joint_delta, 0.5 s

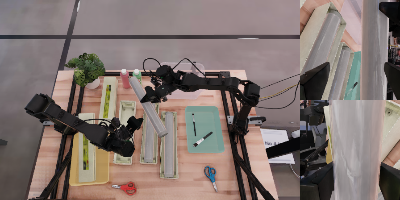R joints -20 105 78 -12 -33 60, 89 40 186, -28 80 -53, 28 -46 -84, 43. L joints -23 94 65 -30 -56 -132, -22 69 187, 64 -61 -47, 20 -46 86, 64. Camera -301 16 1025, 43 0 -90, 0 -100 0

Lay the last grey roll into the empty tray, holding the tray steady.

R533514435619518579457 L500500500500500500499
